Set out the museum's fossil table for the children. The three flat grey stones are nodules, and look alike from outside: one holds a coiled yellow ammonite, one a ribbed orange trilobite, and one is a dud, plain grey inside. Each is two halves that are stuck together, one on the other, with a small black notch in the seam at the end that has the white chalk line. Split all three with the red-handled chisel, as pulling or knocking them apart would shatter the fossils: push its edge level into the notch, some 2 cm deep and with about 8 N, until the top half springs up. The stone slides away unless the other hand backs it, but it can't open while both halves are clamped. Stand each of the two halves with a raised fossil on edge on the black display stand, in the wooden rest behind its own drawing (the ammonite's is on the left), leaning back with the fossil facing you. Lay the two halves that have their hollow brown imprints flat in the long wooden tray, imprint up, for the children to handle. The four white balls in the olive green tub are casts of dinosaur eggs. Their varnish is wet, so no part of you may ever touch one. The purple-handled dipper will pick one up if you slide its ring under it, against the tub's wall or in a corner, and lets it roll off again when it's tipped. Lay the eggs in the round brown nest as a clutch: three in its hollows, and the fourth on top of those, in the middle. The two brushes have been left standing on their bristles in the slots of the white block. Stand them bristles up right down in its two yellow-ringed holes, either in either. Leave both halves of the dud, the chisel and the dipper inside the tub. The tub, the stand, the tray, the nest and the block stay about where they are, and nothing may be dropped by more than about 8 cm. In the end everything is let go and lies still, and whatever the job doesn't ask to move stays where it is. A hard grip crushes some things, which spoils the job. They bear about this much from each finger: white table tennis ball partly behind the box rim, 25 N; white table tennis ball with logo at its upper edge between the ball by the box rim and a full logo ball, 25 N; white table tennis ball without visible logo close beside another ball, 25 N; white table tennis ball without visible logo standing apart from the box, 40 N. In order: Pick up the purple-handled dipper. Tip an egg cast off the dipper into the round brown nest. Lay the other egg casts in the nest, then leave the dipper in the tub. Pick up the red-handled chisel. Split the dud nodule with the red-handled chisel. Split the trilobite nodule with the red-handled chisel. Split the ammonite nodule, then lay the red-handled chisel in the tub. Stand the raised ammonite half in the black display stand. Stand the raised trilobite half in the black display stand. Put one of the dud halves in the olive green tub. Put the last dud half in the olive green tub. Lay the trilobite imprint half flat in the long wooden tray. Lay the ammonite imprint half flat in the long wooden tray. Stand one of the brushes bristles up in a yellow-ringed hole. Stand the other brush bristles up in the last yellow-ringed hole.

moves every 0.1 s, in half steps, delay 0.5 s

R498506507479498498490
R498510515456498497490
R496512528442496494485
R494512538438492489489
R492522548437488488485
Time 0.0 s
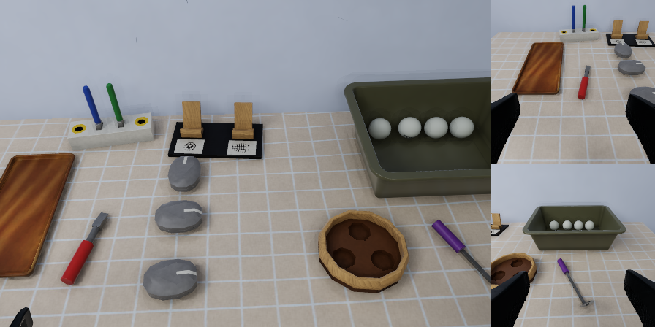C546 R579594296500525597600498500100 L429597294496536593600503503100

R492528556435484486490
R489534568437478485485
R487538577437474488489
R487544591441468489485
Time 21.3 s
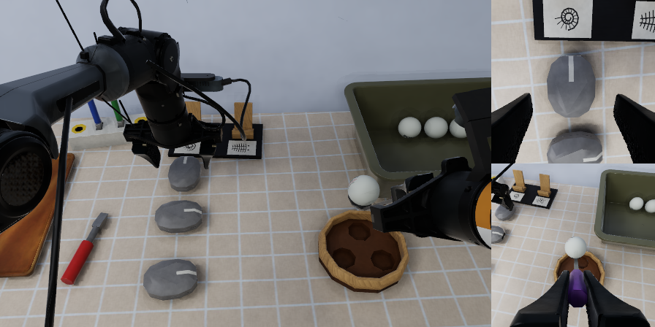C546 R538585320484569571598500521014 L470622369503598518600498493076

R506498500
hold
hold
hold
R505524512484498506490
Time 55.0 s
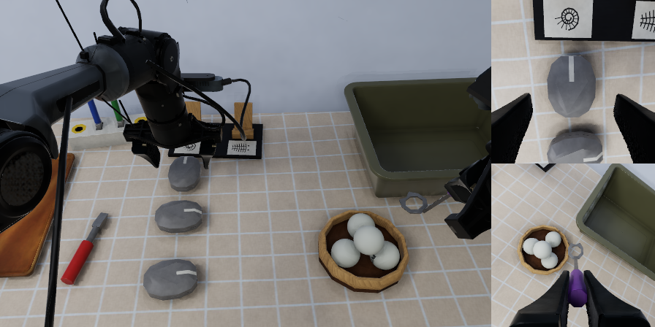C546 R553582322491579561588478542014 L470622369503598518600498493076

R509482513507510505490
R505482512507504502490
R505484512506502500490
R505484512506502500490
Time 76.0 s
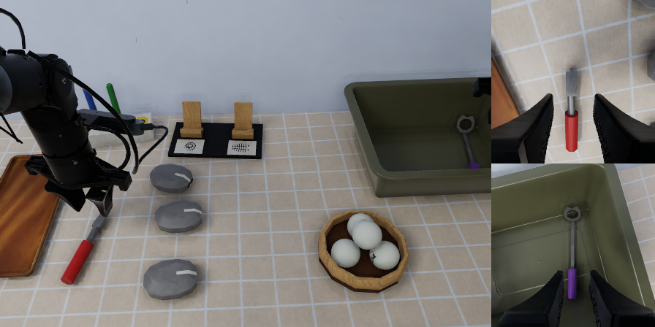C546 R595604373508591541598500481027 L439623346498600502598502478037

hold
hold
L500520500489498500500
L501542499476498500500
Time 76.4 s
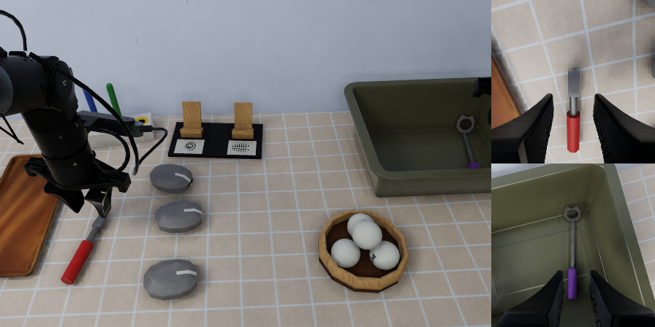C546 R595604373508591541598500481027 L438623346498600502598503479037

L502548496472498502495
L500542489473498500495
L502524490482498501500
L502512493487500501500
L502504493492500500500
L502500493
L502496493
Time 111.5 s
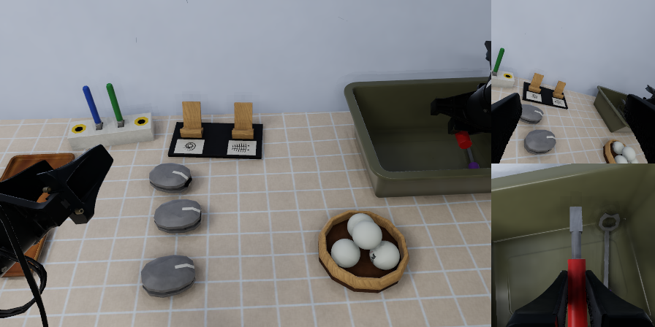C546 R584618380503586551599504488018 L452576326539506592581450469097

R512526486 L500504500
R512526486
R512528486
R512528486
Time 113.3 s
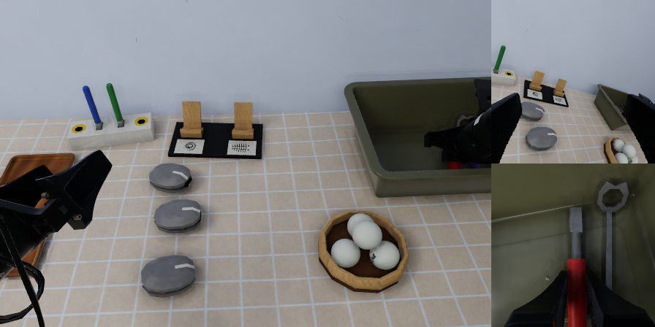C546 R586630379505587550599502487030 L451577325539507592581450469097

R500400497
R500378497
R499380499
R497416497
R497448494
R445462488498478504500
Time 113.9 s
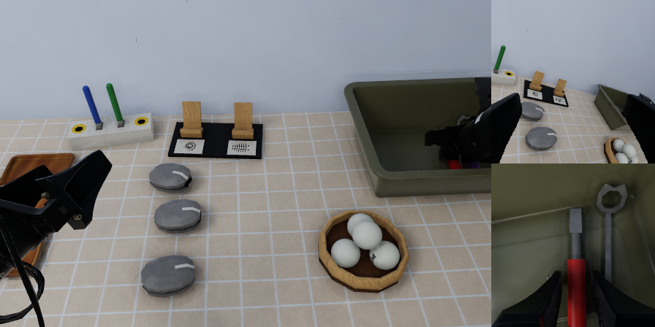C546 R586625378505587549599502487031 L451577325539507592581450469097

R392464483500458506500
R351468480501442507507
R327478475500434508507
R327490472500434508507
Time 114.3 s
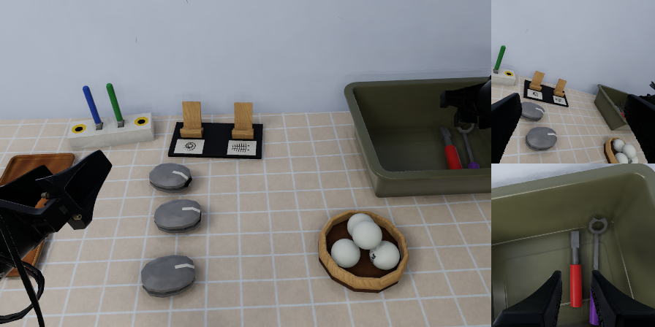C546 R586609379506586550599501486031 L451577325539507592581450469097

R328498471500434508500
R331502474502434509506
R330506475505434509500
R328512476507434510505
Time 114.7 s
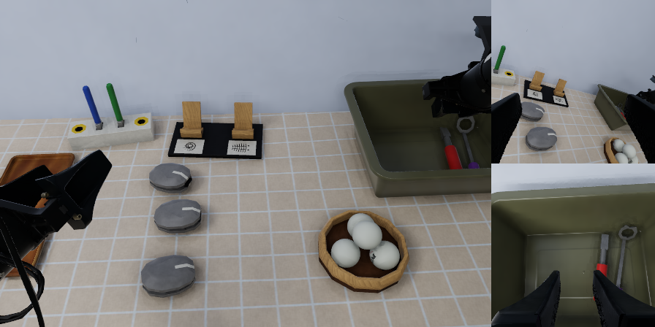C546 R568603378490585552599505512037 L451577325539507592581450469097

R330516475508434512500
R330518475509436513505
R331520474512438513500
R331524474515440516506
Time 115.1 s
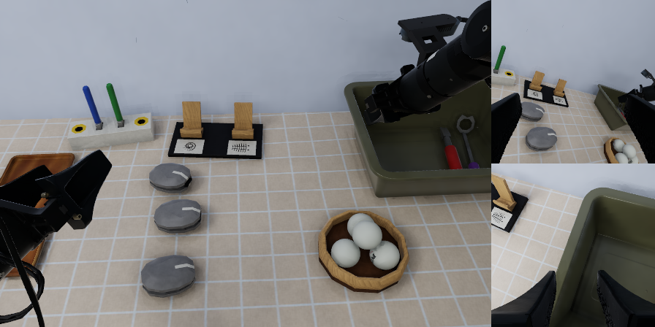C546 R541603374468583546588508546045 L451577325539507592581450469097

R331526471516440518500
R334534471518442519506
R337538471518444519500
R348544471519450518500
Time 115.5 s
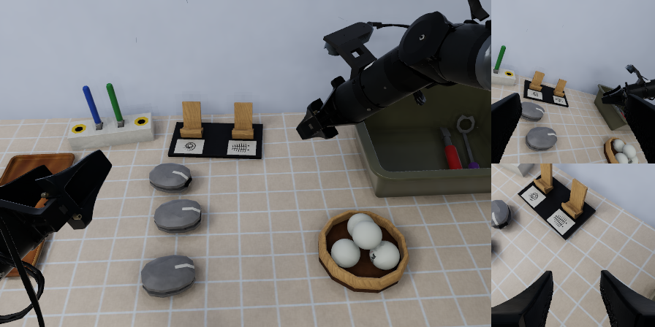C546 R515606372449578537567509574051 L451577325539507592581450469097

R360546472518456519500
R395536480512470513500
R427526489505482509500
R456512491501490504500
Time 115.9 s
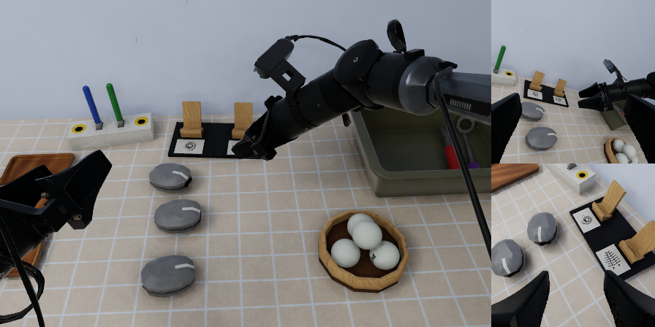C546 R489613369433569527541505591058 L451577325539507592581450469097

R472504493498494504500
R481502491497496503500
R485502487497494503500
R486500485497494503500
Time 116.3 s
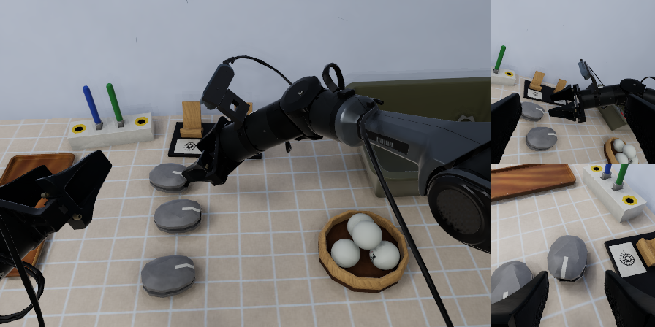C546 R472621368425563520525499597058 L451577325539507592581450469097

R486498485499494501500
R486498485497494503500
R486498485497494503500
R488498487
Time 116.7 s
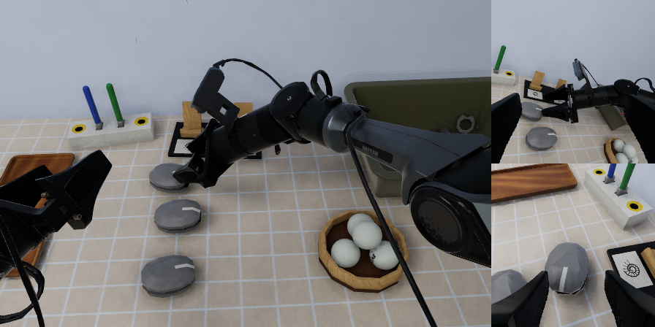C546 R470622369424562521525498597058 L451577325539507592581450469097

R492498491
R496498496
hold
hold
hold
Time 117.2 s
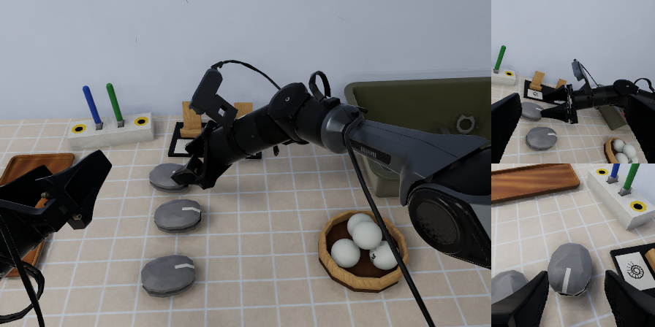C546 R469622367424562519523499597058 L451577325539507592581450469097

hold
R487508501498522491500
R474516502494544484500
R467524509493542487500
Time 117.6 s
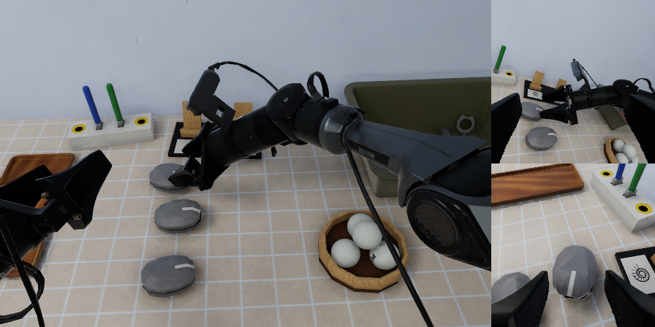C546 R468622367423561518523500597058 L451577325539507592581450469097

R464524511499528493500
R475516517503512497500
R489516524504508499500
R499512517501506499500
R501506510
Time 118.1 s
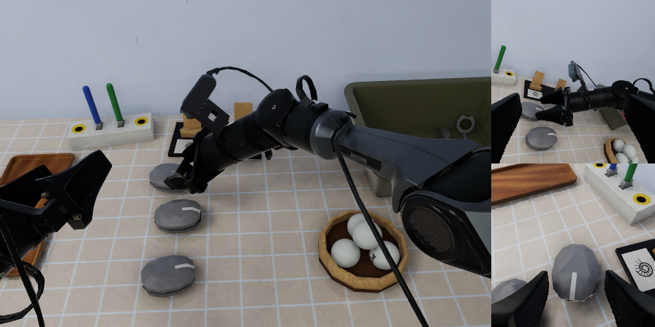C546 R465625366430567526536502593058 L451577325539507592581450469097

R500502506
R501502504
hold
hold
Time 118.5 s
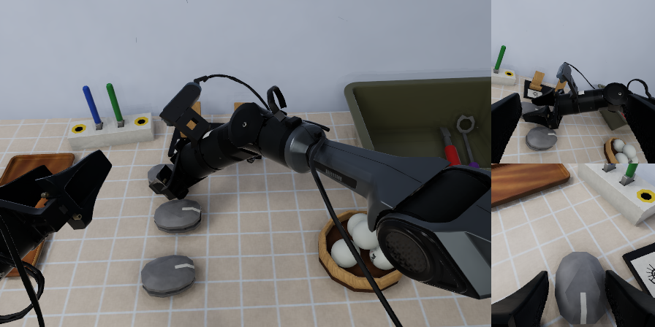C546 R461627368432567529540501592059 L451577325539507592581450469097

hold
hold
hold
hold
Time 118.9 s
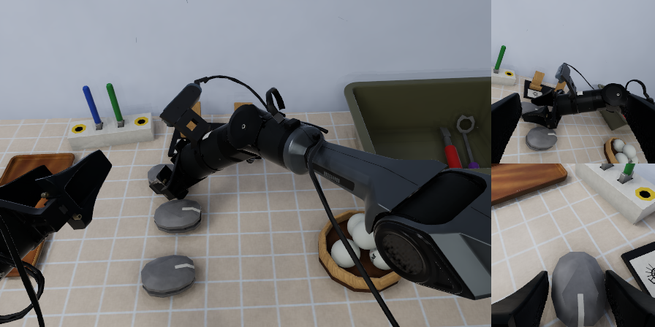C546 R461628368432568529541501591059 L451577325539507592581450469097

hold
hold
hold
R500498503503500500479
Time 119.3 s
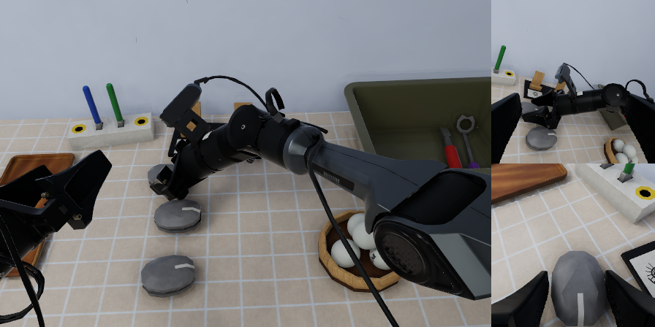C546 R461628368433568529541501591059 L451577325539507592581450469097

R501498501503500500479
R515456481486508505485
R528416460470516512485
R544392427440532526485 L541500470500516500500
R550378404418544538490 L582500441500534500500
R557382393405554544490 L611498419500550500500
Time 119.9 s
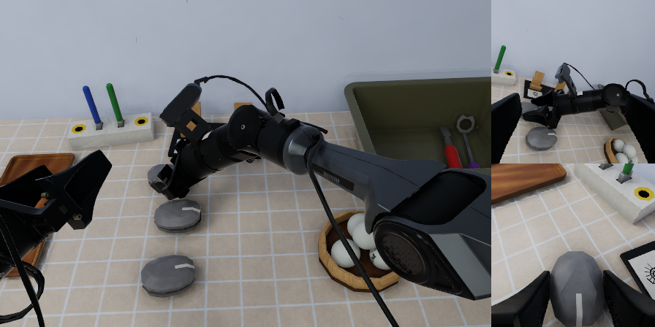C546 R461628368433568530541501591054 L451577325539507592581450469097

R557390388401556546490 L621496410501556501500
R557394385401554546490 L612496424501552501500
R555392383402554547490 L597496443501544501500
R554392385405550547490 L567498476501526501500
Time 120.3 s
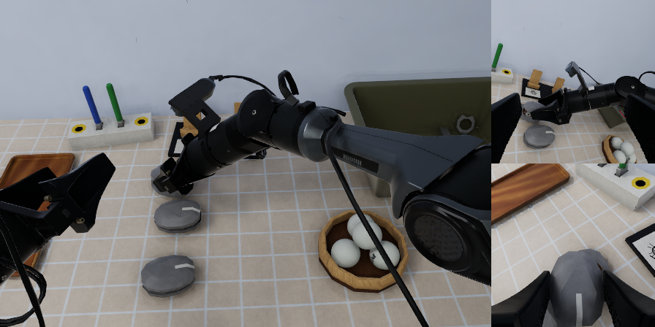C546 R467616358431569522553527580054 L456578322544507589579449465097

R553392386406548549490 L547496500501514501500
R545404401420540544490 L528494515
R537416417433532540490 L516492518
R525436442452522531490 L510494510
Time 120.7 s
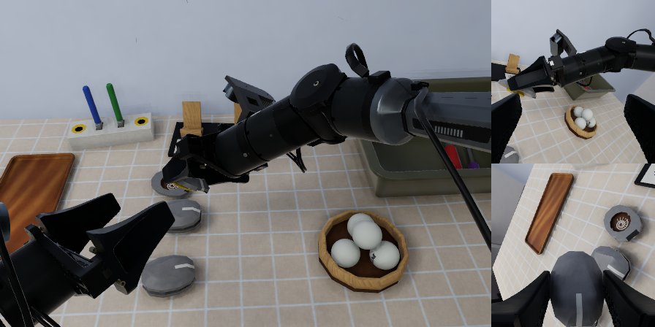C546 R477600340422561513562572531054 L475578309568507573565449443097

R516452458467514523490 L505494506
R508468476482506516490 L504492504
R503476486491500511490 L504492504
R502480490495498510490 L504492504
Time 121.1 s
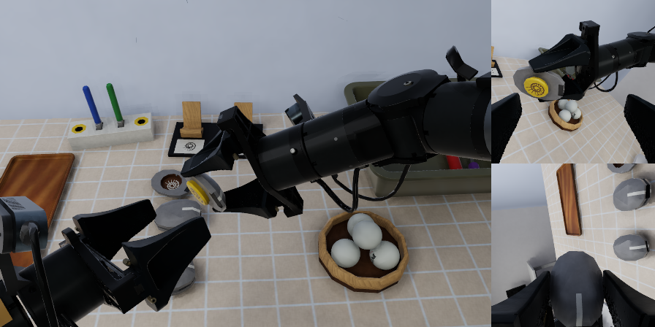C546 R485586323413548511545587479054 L480578309573508568562449440097

R500482492497496508490 L504492502
R499482490498496507490 L503494500
R499482490498496507490
R499486493498498504490
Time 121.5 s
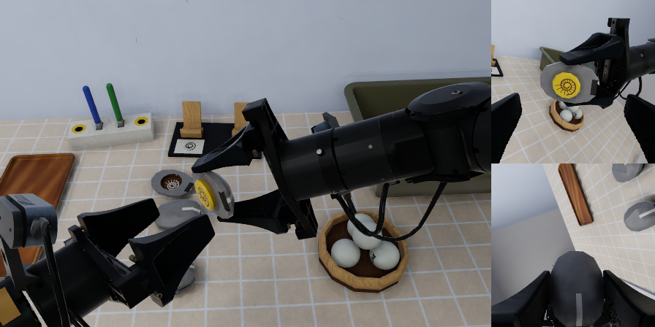C546 R487582319410543512537586465054 L481579310572508569562449440097

R500492497
hold
hold
hold
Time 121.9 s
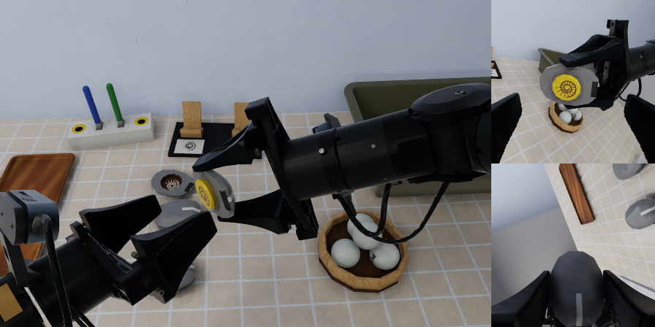C546 R487580319410541511535587464054 L481578310573508568562450440097

hold
L515502519504518502500
L527506538507538505500
L538504535507536502500
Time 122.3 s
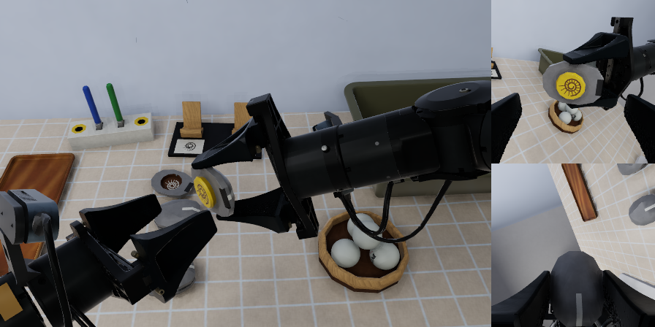C546 R487579318409541510535587464054 L481578310573508568562450440097

L543504520503524500500
L532500511500510497500
L522500509
L511502506
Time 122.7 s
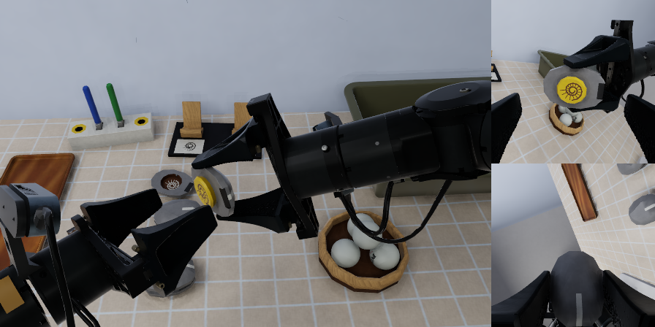C546 R487579318409541510535587464054 L483578314576507564559452435097

L506502503
L501502501500500500460
L500504500500500500460
L499504501500500500473
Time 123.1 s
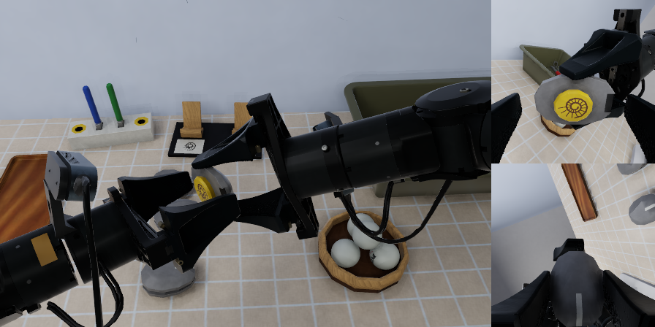C546 R487579318409541510535587464054 L488578317583507555552453429097

L500502500499500499485
L500502500499500499485
L500502500500500500485
R500500500500500500521
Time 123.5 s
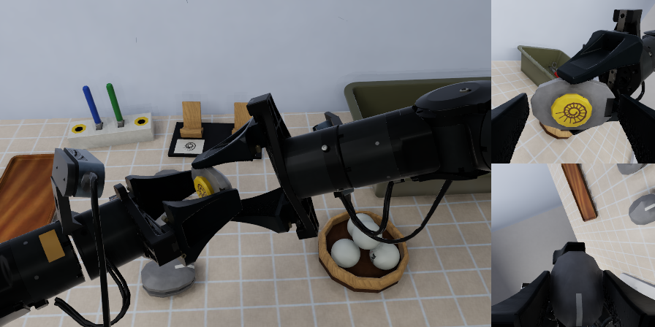C546 R487579318409540510535587464054 L489578317583507556552453429072

R499500499500500500521
R499500499500500500514
hold
hold
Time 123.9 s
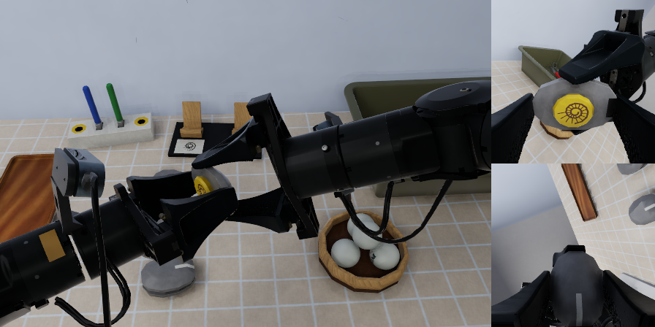C546 R487579318409541510535587464054 L489578317583507555552453428072

hold
hold
R530490497 L472504502501494501490
R561478492 L445510505503486506490
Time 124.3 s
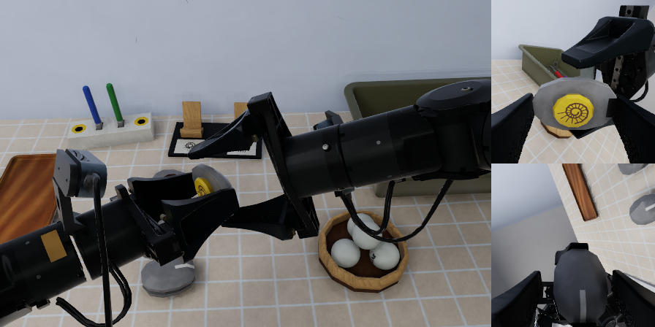C546 R487579318409540510534587464073 L489579318583507555552453429072

R565478491 L447524552507474513490
R553488489 L465532595511468520490
R529502490 L475542629513460529490
R517508492 L476546648513456532490
R510512493 L476546650511456533490
R509512495 L477544649510456532490
R506510495 L477544646507458531490
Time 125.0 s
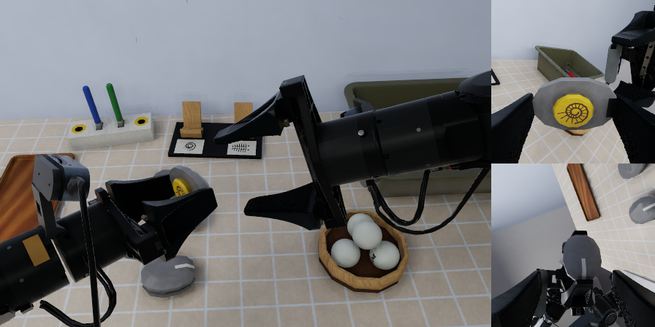C546 R495574318409539512533588465073 L482583324575511565562457435072

R506510495 L477544646506458530490
R504508496 L479542645503460527490
R503504497 L479542645502462526490
L480540644501464521490
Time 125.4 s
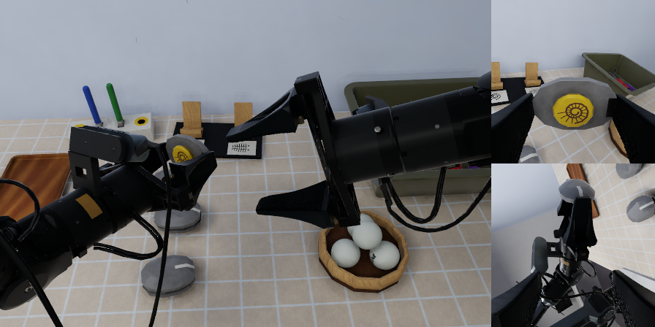C546 R497574318409539511533587464073 L478593348554520582583475451072

L479538642499464517490
L479538634498468510490
L480536625498472507490
L487532583500482503490
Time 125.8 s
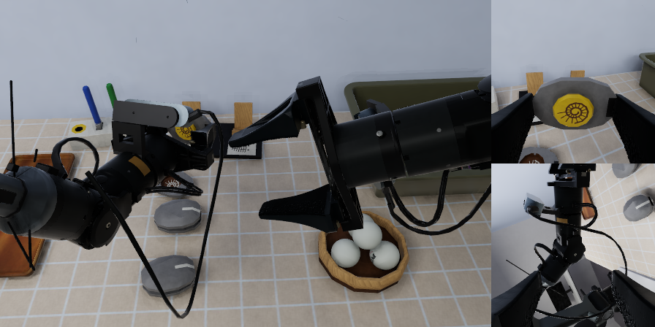C546 R497575317409540511534587464073 L475602372530526592595492471072

L493526545501490501490
L496514520
L500502511
L501488510506500497490
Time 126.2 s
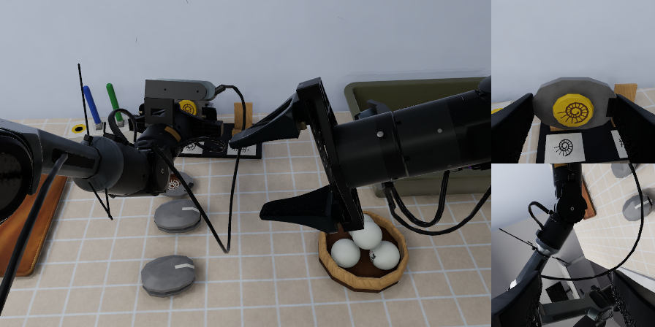C546 R497575317409540510534587464073 L472611395510529595599500489072

L501480510507500499490
L501476510509500498490
L501476510509500498490
L500478508507500499490
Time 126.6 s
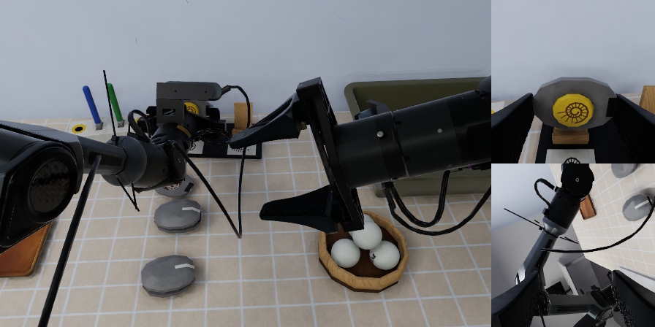C546 R497575317409540510534587464073 L471618399506532595600501493072

L500476508507500499490
L500480508507500499490
L500484506
L500488503
L499494501
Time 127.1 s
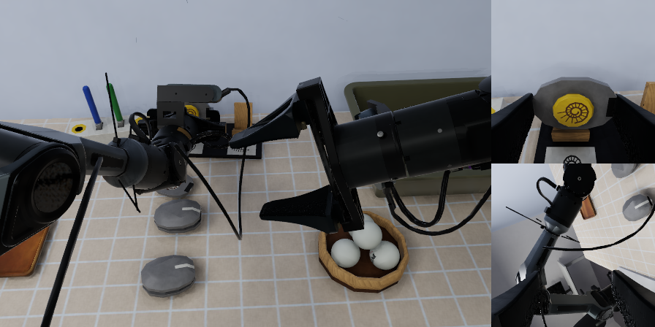C546 R497575317409540510534587464073 L471619400506532595600500494072

hold
hold
hold
hold
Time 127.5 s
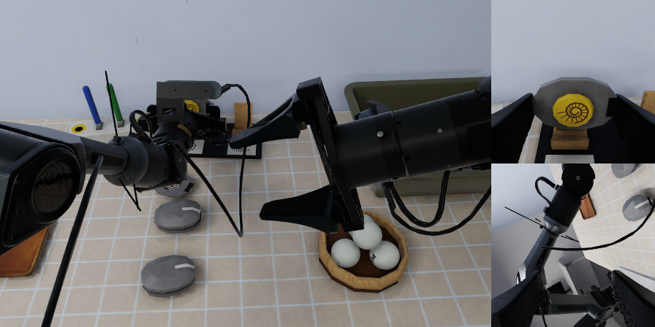C546 R497575317409540510534587464073 L471617400506529595600500494072

hold
hold
hold
R500500500 L501510501
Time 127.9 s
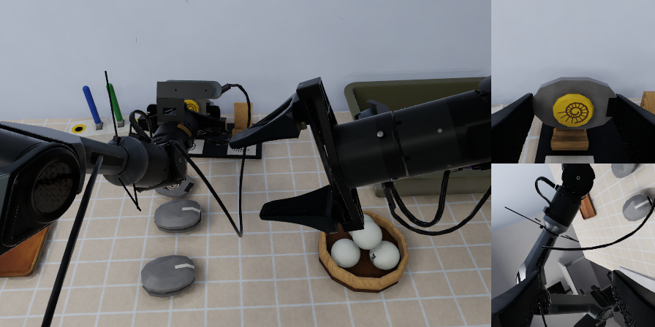C546 R497575317409540510534587464073 L471616401506529596600500494072

L500522503499502501490
L500528503
L500536500
L500538500
L500532500
L500524500
L500518500
L500516500
L500514500
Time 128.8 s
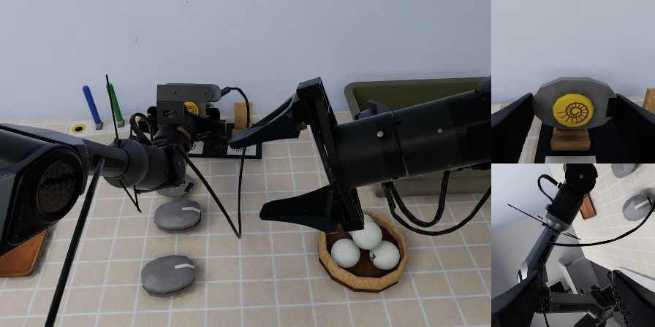C546 R497575317409540510534587464073 L471619401507529596600500493072

L499514499499500501515
L499514499499500501515
L499514499497500500510
L500520497
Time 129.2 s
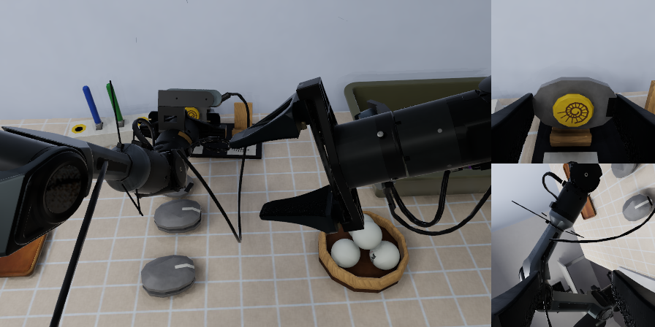C546 R497575317409540510534587464073 L471621401507529596600500493072

L499520496
L502518496
R486522524534480490500 L501502466
R473542544569462483500 L501486436
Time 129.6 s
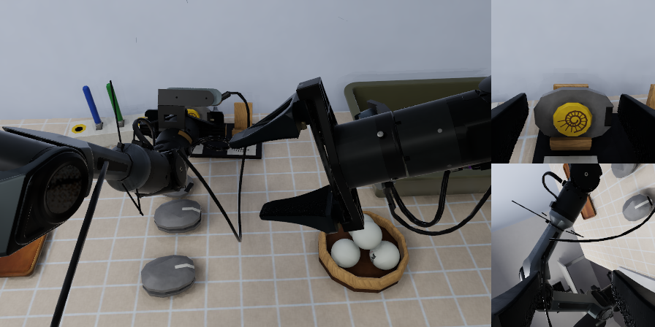C546 R497575317409540510534587464073 L471620402507527596600500493085

R464562561593448477500 L501480436
R458574563600442476500 L505468452
R456582565601438477500 L493450428502506490500
R456586568604438477500 L477432393501512483500
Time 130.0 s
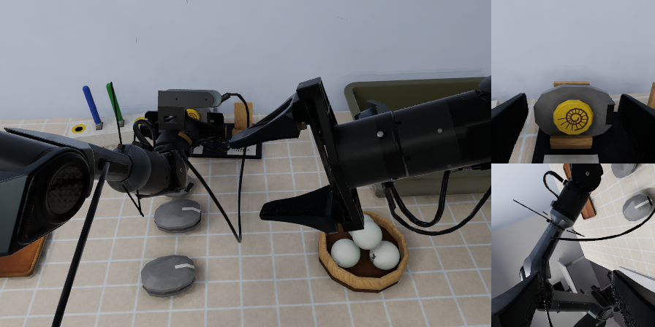C546 R497575317409541510536588467073 L470621401507529596600500493085

R456592570606436479500 L470418370500518473505
R456594570604434480500 L466412366501518469505
R458600572604432483500 L466412366503518465505
R456604570604430483500 L467414364504516463500
